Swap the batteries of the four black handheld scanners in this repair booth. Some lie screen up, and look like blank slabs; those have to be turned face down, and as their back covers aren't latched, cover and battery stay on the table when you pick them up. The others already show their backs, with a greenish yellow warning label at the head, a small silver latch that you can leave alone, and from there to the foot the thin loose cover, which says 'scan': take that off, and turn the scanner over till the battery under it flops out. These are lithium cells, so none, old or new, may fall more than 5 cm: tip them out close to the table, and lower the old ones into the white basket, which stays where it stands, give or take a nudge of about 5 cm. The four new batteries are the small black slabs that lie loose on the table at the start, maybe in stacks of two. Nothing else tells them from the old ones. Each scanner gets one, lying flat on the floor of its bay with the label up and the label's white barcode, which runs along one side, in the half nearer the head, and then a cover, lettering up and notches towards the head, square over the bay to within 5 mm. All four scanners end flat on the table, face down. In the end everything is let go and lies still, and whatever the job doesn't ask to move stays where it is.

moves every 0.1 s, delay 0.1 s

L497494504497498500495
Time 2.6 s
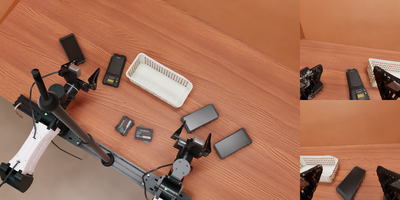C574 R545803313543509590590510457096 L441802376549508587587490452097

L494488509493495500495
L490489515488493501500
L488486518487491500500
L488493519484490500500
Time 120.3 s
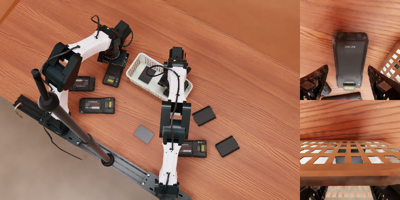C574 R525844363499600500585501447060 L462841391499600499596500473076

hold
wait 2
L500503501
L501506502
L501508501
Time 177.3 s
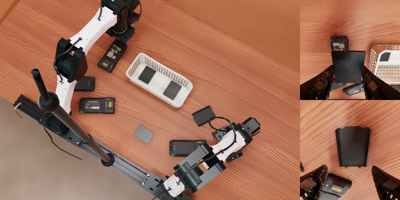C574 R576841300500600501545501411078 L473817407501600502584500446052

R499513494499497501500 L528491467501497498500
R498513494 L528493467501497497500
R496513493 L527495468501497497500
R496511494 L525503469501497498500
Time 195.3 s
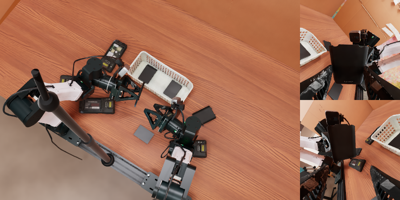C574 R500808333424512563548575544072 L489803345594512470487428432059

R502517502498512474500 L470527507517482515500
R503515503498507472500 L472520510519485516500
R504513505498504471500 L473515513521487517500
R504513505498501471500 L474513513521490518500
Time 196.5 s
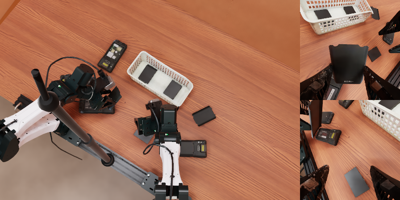C574 R494826327451574545587537534072 L462822347566575505540470413059

R502516498494486478500 L476518505511512523500
R502516498494485478500 L477517503509514523500
R502515498494484479500 L477517503508515523500
R503515497494483479500 L477516503507516523500
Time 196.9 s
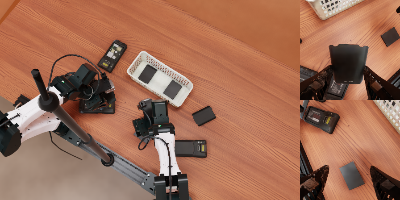C574 R492830325461586532586523545072 L454827347546588505536486408059

R503515497494483480500 L477516503506517522500
R502515497495482480500 L478515502505518522500
R502514497494482481500 L478515502504518522500
R503514497494481481500 L479514501503518520500
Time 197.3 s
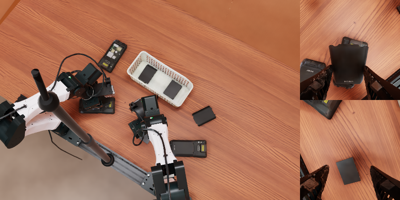C574 R491834323473595518580511559072 L448833348525597503523497403059

R503514497494481481500 L479513501502518519500
R503514497494481482500 L481512499501515516500
R504513496494481482500 L483512498500513514500
R504512497495484485500 L485514495499509510500
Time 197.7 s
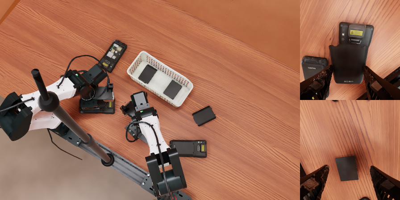C574 R489838321487599507568504573072 L442837348508600502507502400059

R505511498496487488500 L486516492498506508500
R505509499497492491500 L487515491497504506500
R506509497497495494500 L488515490496502505500
R507510494497497495500 L489514490496502504500
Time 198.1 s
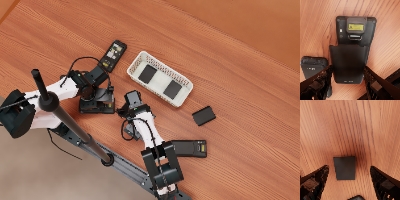C574 R489840321495600504559500581072 L441839348503600503502503400059

R507511491496498496500 L490513491496501504500
R508514488495499496500 L489513490496501504500
R508516486494499496500 L490512491496501504490
R508516486494499496500 L490511491496501504490
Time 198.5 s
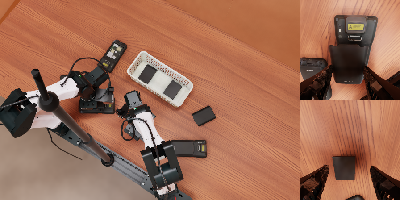C574 R490841321496600504558499581072 L441840348503600503501503400059

R507516488495499496500 L490513491497501504504
R507516490495499496500 L490514491497501504500
R507515489495499496500 L489513490496501504490
R507513489495499497500 L489511490496501504490
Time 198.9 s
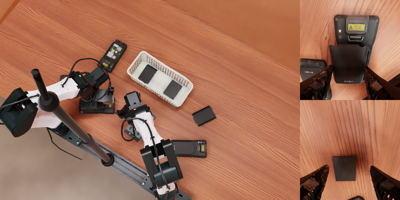C574 R490842320497600503558499581072 L441841348503600503501503400059

R506511490496499497500 L490510490496501504504
R506511490496499497500 L490510491496501504500
R506511490496499497500 L490509491496500504490
R506511490496499497500 L490509491497500503490
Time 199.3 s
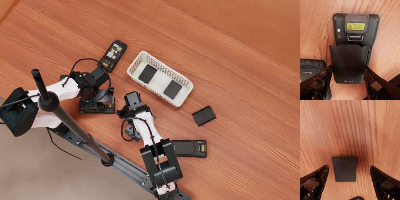C574 R490843320497600502558500581072 L441842348502600502501502400059

R505508492496499497500 L492507492497500503504
R503505496 L495504495
R502502498 L498501498499500501490
R501501498
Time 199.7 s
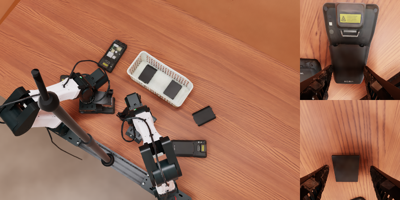C574 R491845318500600499558501582072 L439844346500600500501500400059

L499501499500500500504
hold
L499500500500500500490
hold
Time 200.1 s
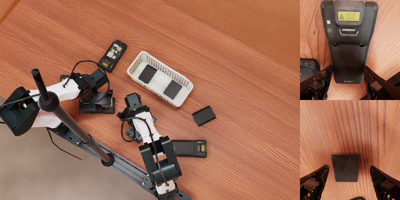C574 R491845318500600499558501582072 L438844346499600500501500400059

L501499500500500500504
R497500498 L500500500
R495500497500499500500 L499501500500500500490
R493500497 L498501500
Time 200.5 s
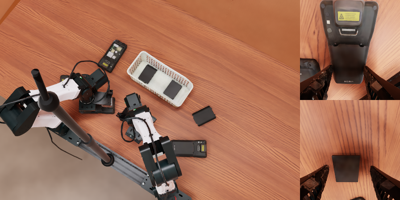C574 R491845318500600499557501582072 L438844346499600500501500400059

R496500498 L498501500500501500504
hold
hold
L500500501501500499490
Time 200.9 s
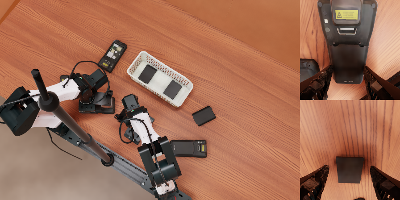C574 R490845317500600499555501584072 L438844345499600499499499400059

L500500501501499500514
L500500500500499500514
L500500501500499500509
hold
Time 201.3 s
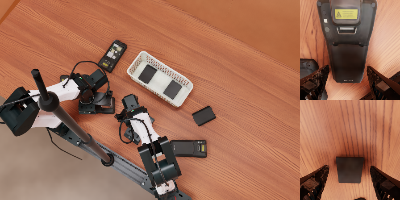C574 R490845317500600499556501583072 L438844345499600500499500400072

hold
hold
R500502500
R500505500
R500508500
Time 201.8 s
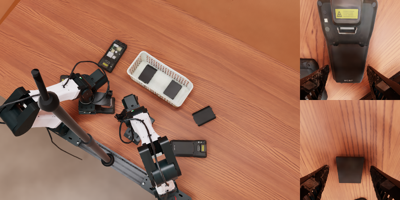C574 R490846317500600499557501582072 L438844345499600500499500400072

R499509502
R499508502
R499505502
R499503502
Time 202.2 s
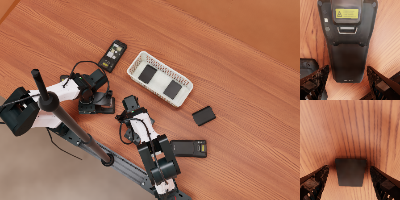C574 R490848316501600498557501582072 L438844345499600500500500400072

R499502502
R499502502
R499501503
R499501503
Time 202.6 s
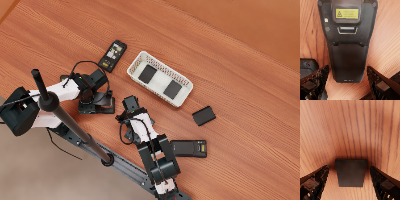C574 R490848316501600498557501582072 L438844345499600500500500400072

R499501502
hold
hold
hold
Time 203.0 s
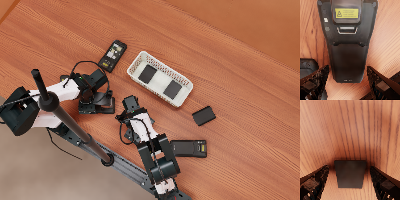C574 R490849317500600499557501582072 L438844345499600499500499400072

R500500501500499501473
R500500501500499501473
R500500500500499500488
R500500500500500500494
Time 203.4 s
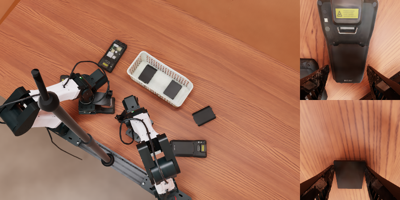C574 R490849317500600499557501582052 L438844345499600499500499400072

R500500500500500501494
R500500500500500500494
R497483508504501503504 L508487505503498495500
R494467516508502506500 L514475509505496490500
R496468514509508510500 L515477506503491486500
R497472513511513514500 L513485499500487484500
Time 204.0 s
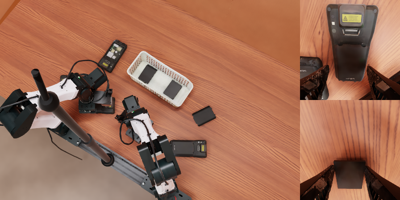C574 R490846317499600500557500582052 L439841347503600503503503400072

R499478510510517517500 L514491494496486482500
R500483505508518518500 L515492491495485480500
R498482506507519519500 L517492491495486478500
R497480507508518520500 L518491490494486477500
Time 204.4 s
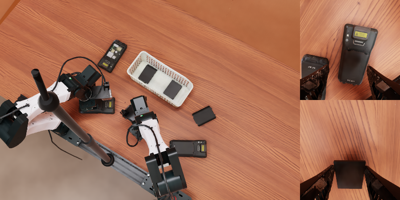C574 R491841320486598512569501573052 L443837349521598507519503402072

R496479508508518522500 L519491490493487477500
R496479508508517522500 L519490490493488476500
R496478508508516523500 L520489490492489476500
R495478507508516523500 L521489490492491475500
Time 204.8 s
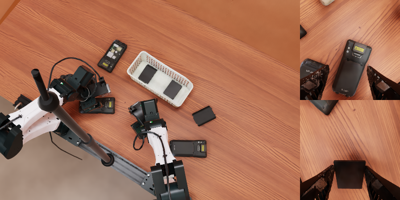C574 R492837324472592526580508560052 L448833349542590512534497406072

R496477507509515523500 L522489489492492474500
R496476507509514524500 L521488488491494474500
R496476507509512524500 L522487488490496474500
R496475507509511525500 L522487488490498474500
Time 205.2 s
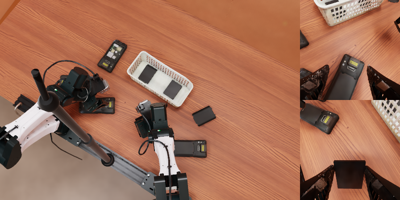C574 R492833327459581542586518549052 L455828350563576516541486410072

R496474507509509525500 L526490495489500476500
R496474507509508526500 L530493503488502479500
R496476506509506526500 L531495507487504482500
R496479505507504527500 L530497506486505483500
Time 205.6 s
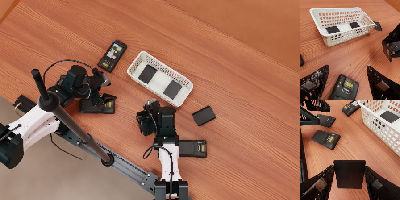C574 R493827331449564558585530543052 L464822355580557517538474411072

R496477504507501527500 L530493505488508481500
R496476505508499526500 L531489504488510479500
R495476504508496526500 L527489496487513479500
R496476504507493525500 L524488489487516480500
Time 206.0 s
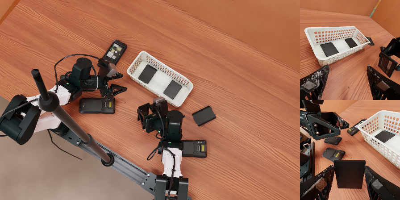C574 R494819336439539569579541546052 L476818363592538512526463411072

R497474506507489523500 L519487480487520482500
R498470509508487520500 L515488473487522484500
R497474506506486517500 L510486466489525485500
R497475506504486514500 L507486461490526487500
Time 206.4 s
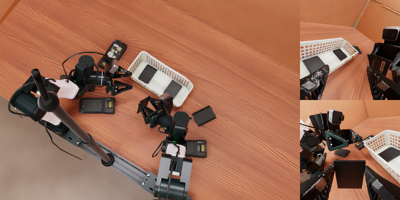C574 R495812340429516568566547558052 L483813362599517496504456410072

R498478505503487510500 L502489459490526491500
R499480505502489508500 L499493457490526495500
R500482505503490506500 L501492465493525497500
R501484506503491504500 L504491474496523497500
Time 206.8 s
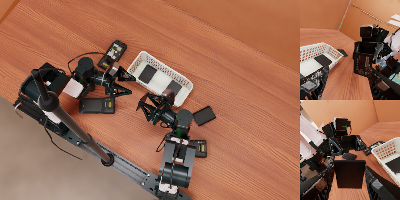C574 R494807342421505561555549568052 L484808354597504475479454414072

R502486506502492503500 L508491481498519497500
R503485506503493503500 L509494485498515499500
R502489503502493502500 L508498485498512501500
R501494500498494503500 L508498488499510500500
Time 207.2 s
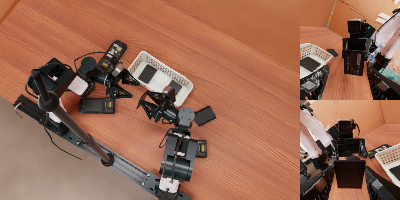C574 R494804343416501555548548573052 L487806349592500460465453419072

R501495499499495502500 L508499489500509500500
R502494501500497501500 L508499490500508500500
R503493503 L505501489500507500500
R503493504 L503503488499506501500
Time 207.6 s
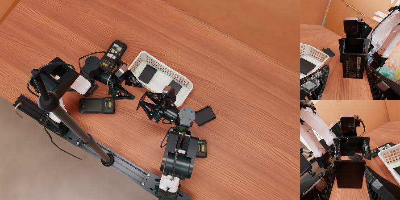C574 R494805342414501551544550574052 L489806347589500455460452422072

R503492504 L502505488498506502500
R503492505 L501503489499505501500
R503494504 L500502492499504501500
R502495502 L500502493500504501500
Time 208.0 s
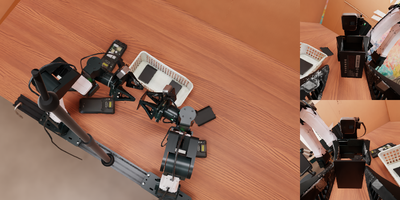C574 R494804342414500551544550575052 L490806346588500453459451423072

R501497501 L500501493500504500500
R500497500 L500499493501504499500
R500497500 L500499493501504499500
R500498500 L500501494500503500500
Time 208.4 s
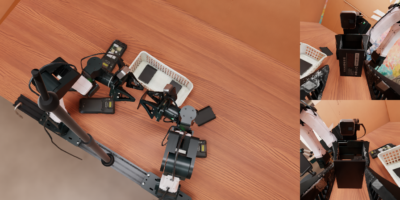C574 R494804343414500550544550574052 L490807345588500452458451424072

R500498500 L500501497
R500498500
R500498500
R500498500
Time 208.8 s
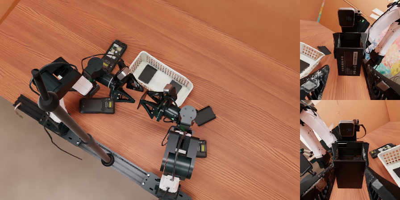C574 R494803343414500550544550574052 L490807344587500450457450425072

hold
hold
hold
hold
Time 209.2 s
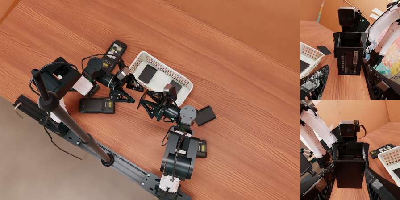C574 R494803343414500550544550575052 L490807344587500450457450425072

L500499500520500489520
L500499500540500477520
L500499500557500467510
L500498500565500462500
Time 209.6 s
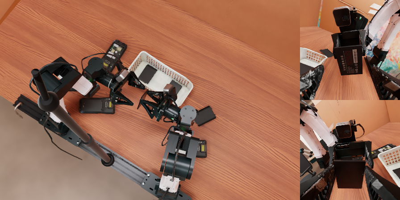C574 R494803343414500550544550575052 L490807344587501450453470417092

L500498500569500460500
L500498500570500459500
L500499500571499459500
L500499500572499459500
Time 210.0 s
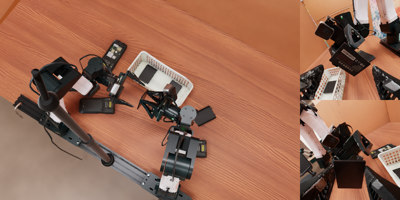C574 R494803343414500550544550575052 L489807344587500450455544422092

L505498500552500470500
L509496499533500480500
L508495500518500489500
L508498500508499495500
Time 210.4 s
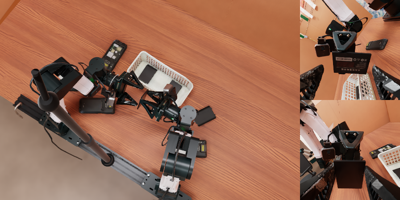C574 R494803343414500550544550575052 L491806343586500448474586456092

L508499500504498498500
L508499501
L505501501500497501500
L504503500499497501500
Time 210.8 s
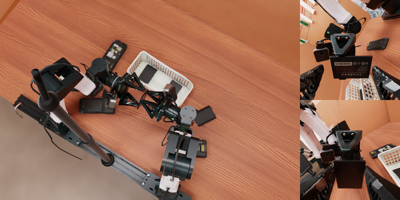C574 R494803343414500550544550575052 L492806341585500447475588460092

L502504498499497502500
L502504499498497502500
L501503501499497502500
L500502501499497501500
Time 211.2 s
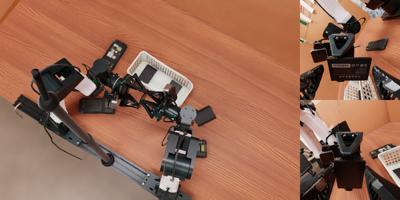C574 R494803343414500550544550575052 L493806340585500447474587459092

L500502501499497501500
L500501501500497500500
L499502501499497501500
L499502501499497501500
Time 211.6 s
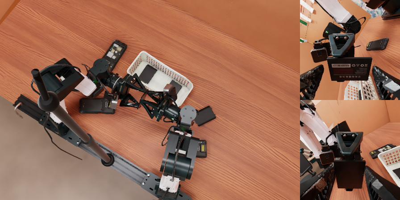C574 R494803343414500550544550575052 L493806340585500447474588459092

L499502500
hold
hold
hold
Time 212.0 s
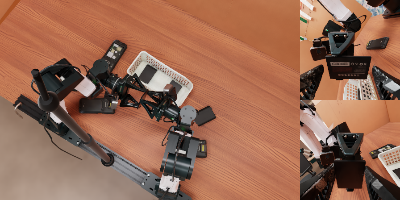C574 R494803343414500550544550575052 L493807341586501449474587458092

hold
L499499499500501500473
L499499499500501500473
L499499499500501500488
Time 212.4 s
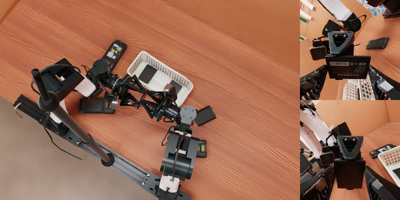C574 R494803343414500550544550575052 L493807341586501449475587458075

L499499500500500500494
L500499500500500500494
L500499500500500500494
L500499500500500500504
hold
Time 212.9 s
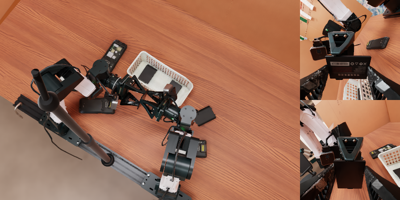C574 R494803343414500550543550575052 L493807341586501450475587458072

hold
hold
R500500500500500500523
R500500500500500500523
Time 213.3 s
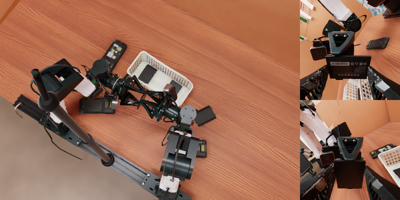C574 R494803343414500550543550575056 L493807341586501450475587458072

R500500500500500500513
hold
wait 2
R506497496501500500500
R512494492502500499500
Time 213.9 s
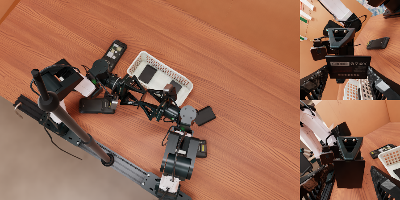C574 R495803343414500550544550575074 L493807341586501450475587458072

R516494488 L494496503501500499500
R515497486501499500500 L489492505503500498500
R512506488495503502505 L488494508499497501500
R510514490488507505505 L489499511495494503500
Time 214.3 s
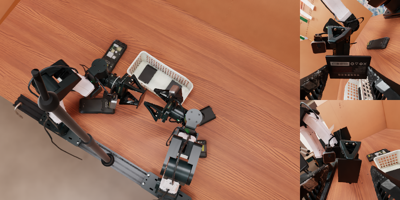C574 R500799341415498552547543577075 L492806341587501451475587457072

R511519492483512507500 L493503507475495514500
R515518496483516507500 L497503504455497524500
R518519499482520507500 L499500503441498531500
R520521500482521507500 L499500503433498535500
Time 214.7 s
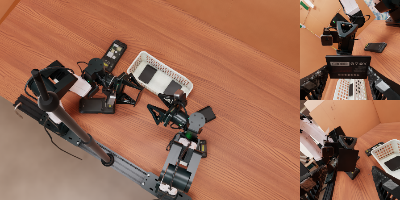C574 R504802339420502560550557565078 L490806343588501453465569437072

R521521500481522507500 L499499504429498537500
R522523500480522507500 L499499504427498537500
R522522499480521506500 L499499504427498538500
R522523499479521505500 L499500504426498539500
